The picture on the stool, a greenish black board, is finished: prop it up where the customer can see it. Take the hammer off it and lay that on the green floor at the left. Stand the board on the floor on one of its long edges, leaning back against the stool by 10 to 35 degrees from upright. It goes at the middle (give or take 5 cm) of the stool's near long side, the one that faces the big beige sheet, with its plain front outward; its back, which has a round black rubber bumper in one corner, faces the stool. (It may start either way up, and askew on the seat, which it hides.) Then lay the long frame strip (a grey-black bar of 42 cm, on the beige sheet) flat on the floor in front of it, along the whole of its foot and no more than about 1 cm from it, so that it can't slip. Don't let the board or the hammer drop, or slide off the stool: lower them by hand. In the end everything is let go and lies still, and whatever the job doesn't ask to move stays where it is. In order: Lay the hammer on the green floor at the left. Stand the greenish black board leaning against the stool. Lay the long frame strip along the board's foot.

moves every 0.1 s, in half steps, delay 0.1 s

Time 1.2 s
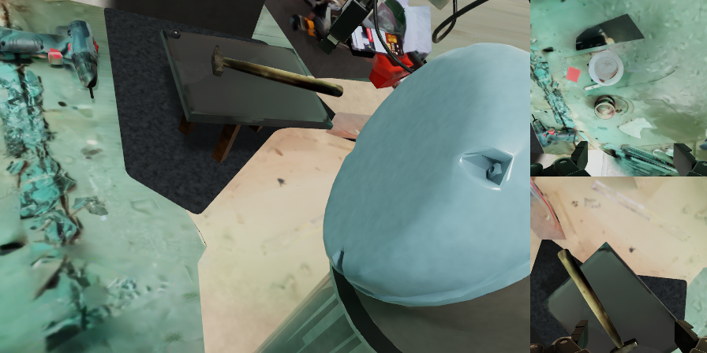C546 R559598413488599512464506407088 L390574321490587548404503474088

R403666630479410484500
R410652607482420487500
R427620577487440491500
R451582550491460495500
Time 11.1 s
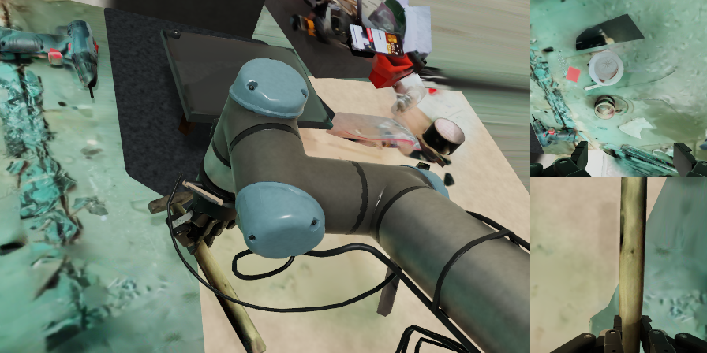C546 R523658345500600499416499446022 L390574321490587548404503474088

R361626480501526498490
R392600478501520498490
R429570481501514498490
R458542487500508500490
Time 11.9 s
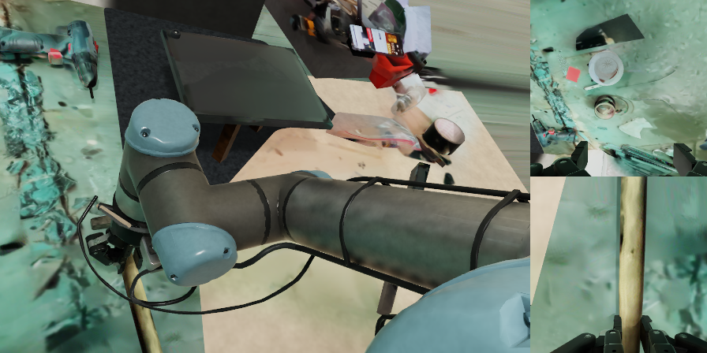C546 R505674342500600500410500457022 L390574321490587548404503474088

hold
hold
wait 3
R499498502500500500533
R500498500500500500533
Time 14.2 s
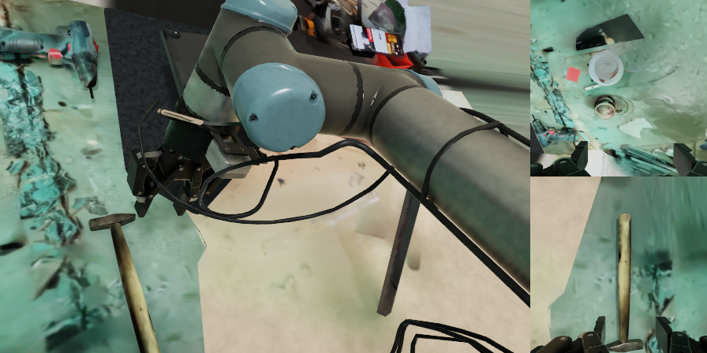C546 R510641347485596477412476459055 L390574321490587548404503474088

hold
hold
hold
hold
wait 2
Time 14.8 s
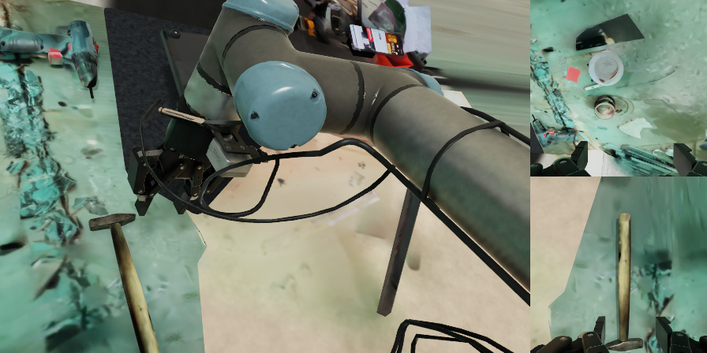C546 R510641347485596477412476459055 L390574321490587548404503474088

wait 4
R500502497
R499508492495500506500
R497514482487502515500
R492520472479504527500
R487524463470508540500
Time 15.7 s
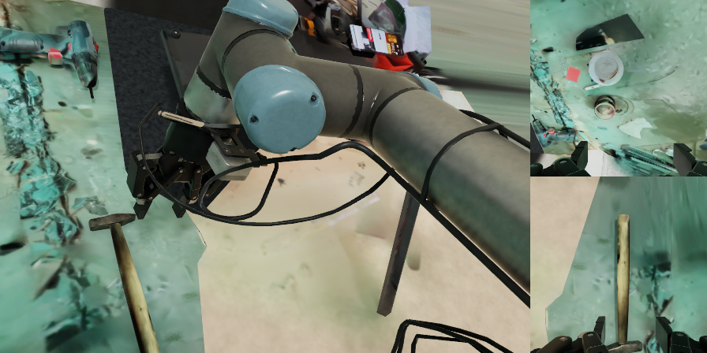C546 R510643346482595474413473460055 L390574321490587548404503474088

R481524457464512554500
R473516461461518567500
R467504471463528579500
R463488491467538590500
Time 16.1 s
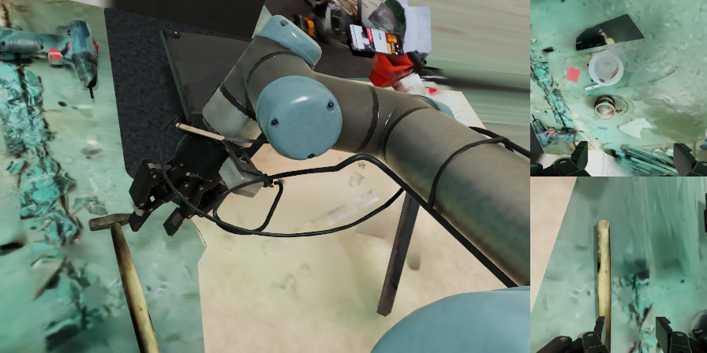C546 R508646341464586464418452468055 L390574321490587548404503474088

R462472520473550598500
R468456555482564603500
R485444590492578604500
R509436627500592601500
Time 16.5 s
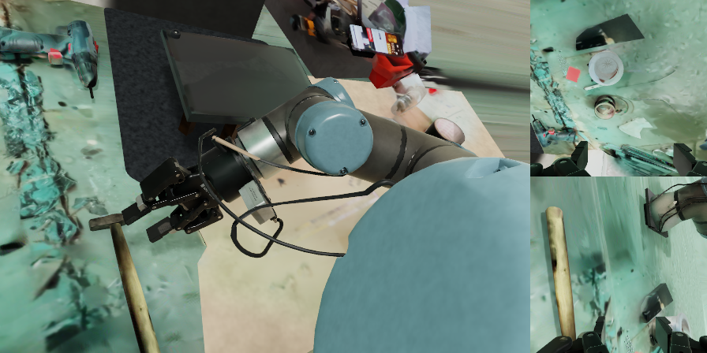C546 R503643341428559464440421490055 L390574321490587548404503474088

R542436659509604593500
R579442680516616583500
R618454693519624570500
R655470693518628555500
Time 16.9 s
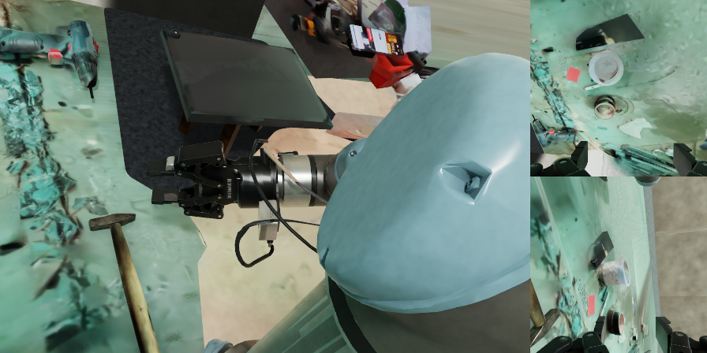C546 R507635361402520506480402506055 L390574321490587548404503474088

R684488681516628543500
R703506660512624529500
R709520634509616521500
R703530605504604511500
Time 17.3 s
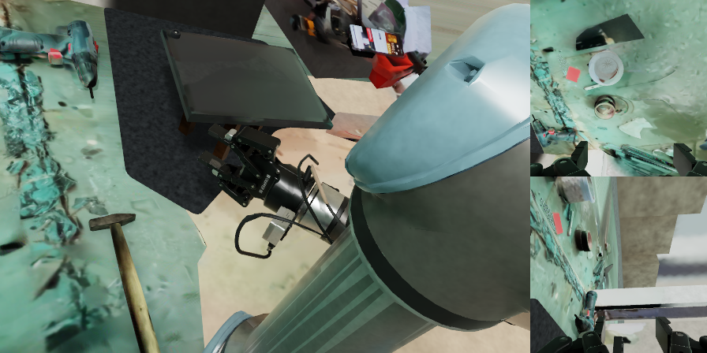C546 R528633382417501555501400504055 L390574321490587548404503474088

R685536576500590506500
R655536553497572503500
R616530534497552500500
R576520519497534500500
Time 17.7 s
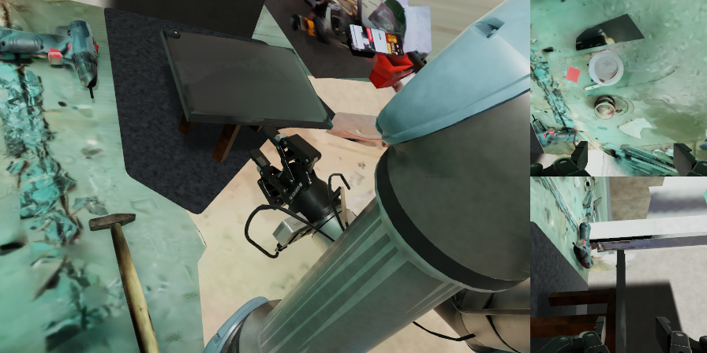C546 R547637391439499579505400503055 L390574321490587548404503474088

R545512510497520500500
R524506505498510499500
R513502503
R507502501
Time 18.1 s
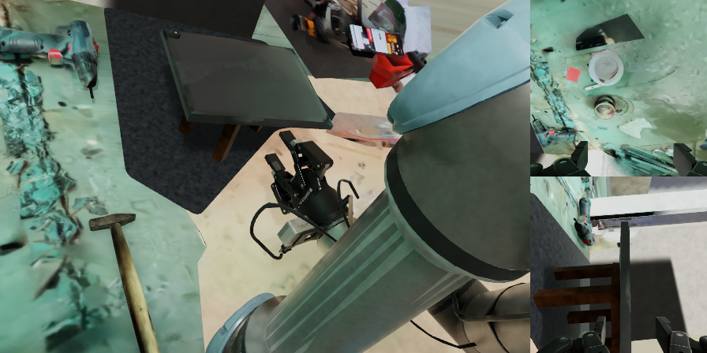C546 R554639392448500585506400504055 L390574321490587548404503474088

R506500502
R504500501
hold
hold
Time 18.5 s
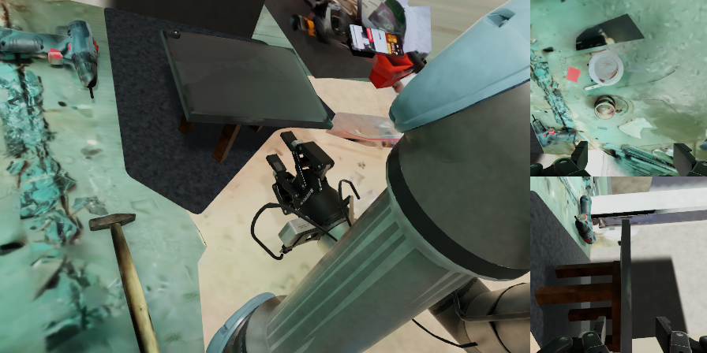C546 R555639392448500586505400504055 L390574321490587548404503474088

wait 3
R496500505500504500500
R491500516500510500500
R485498529500520500500
R479498540500528500500
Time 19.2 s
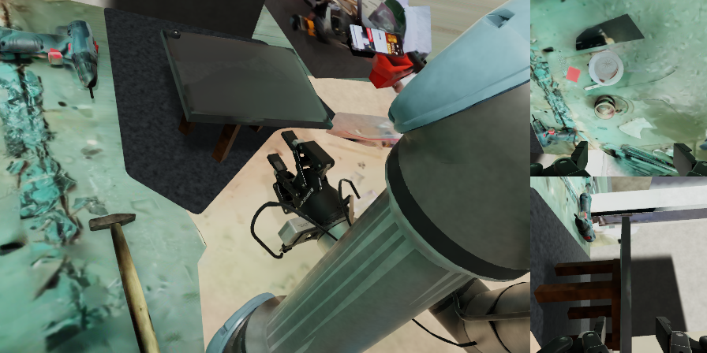C546 R555639393450500587505400503055 L390574321490587548404503474088

R476498543502534501500
R476498537502534501500
R479498527502530501500
R486498517500520500500
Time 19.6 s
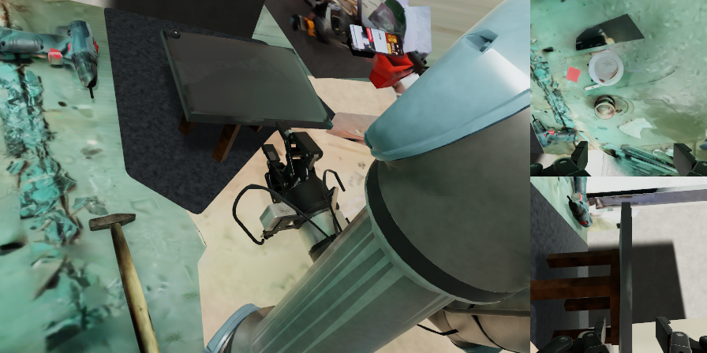C546 R552639398461500592506400503055 L390574321490587548404503474088

R491498508500512500500
R495498503500506500500
R497500500
hold
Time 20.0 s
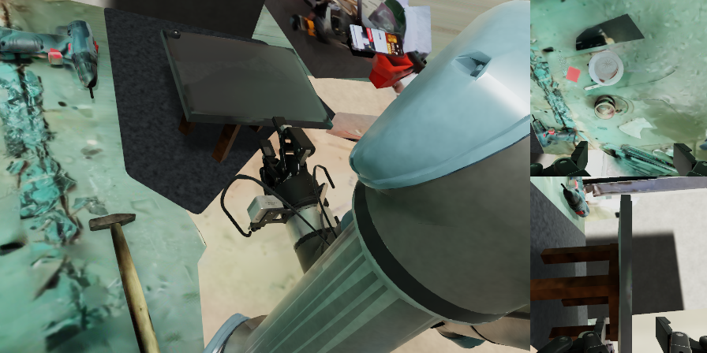C546 R551639400468500595506400502055 L390574321490587548404503474088

hold
hold
R493500523
R479498567
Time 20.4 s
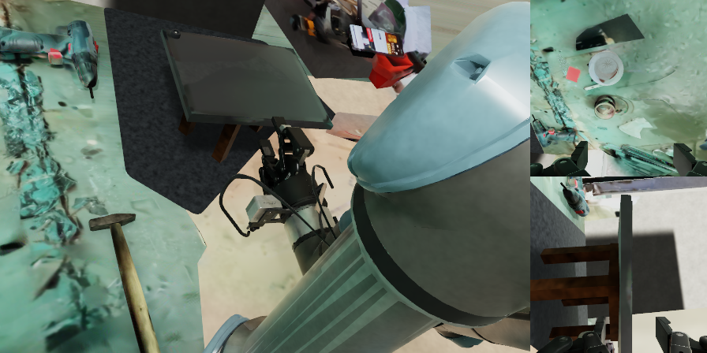C546 R551639400468500595506400502055 L390574321490587548404503474088

R471500589
R473500580
R479502558
R487502534
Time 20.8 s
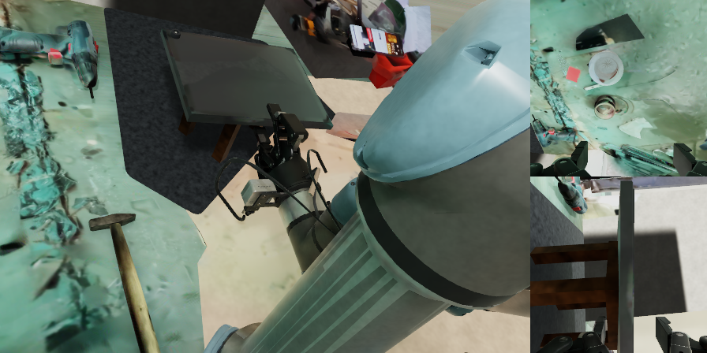C546 R548638409468500595506400502055 L390574321490587548404503474088

R493502518
R498502509
R499502504
hold
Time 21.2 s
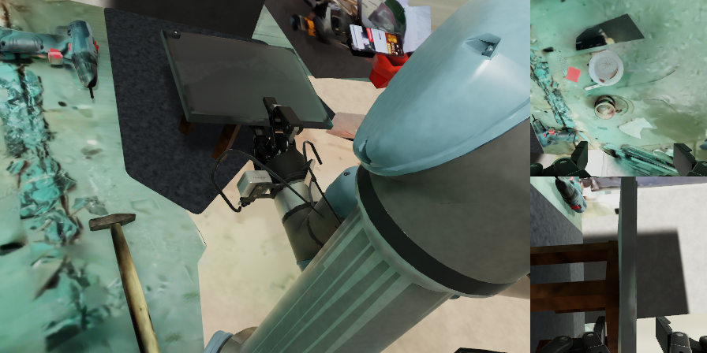C546 R547639411468500595506400502055 L390574321490587548404503474088

hold
hold
hold
hold
R501498498500500500460
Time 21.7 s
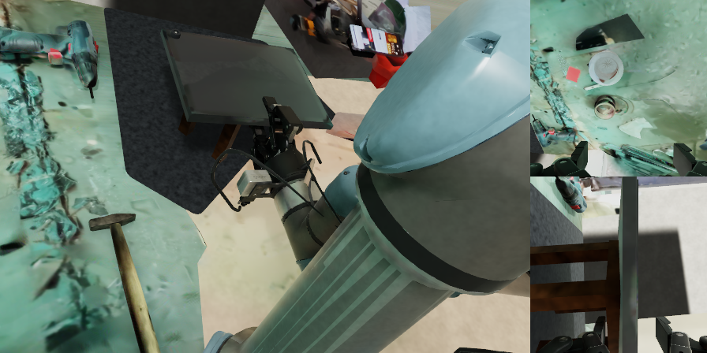C546 R547639411468500595506400502055 L390574321490587548404503474088

R501498498500500500460
R501498498500500500460
hold
R500500500500500500460
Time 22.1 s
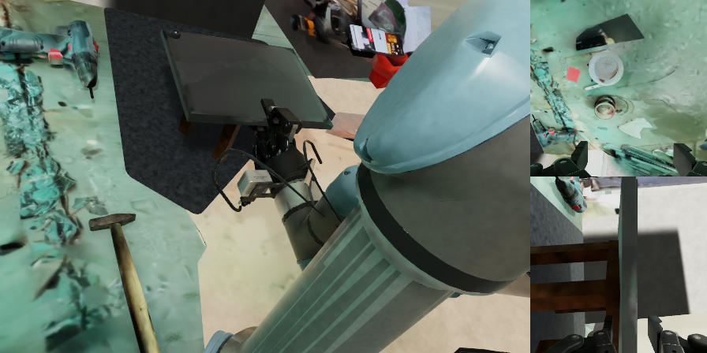C546 R547639411468500595506400502032 L390574321490587548404503474088

R500500500500500500475
R500500500500500500485
R500500500500500500485
R500500500500500500485
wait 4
R510464488500492500490
R521426473500482500490
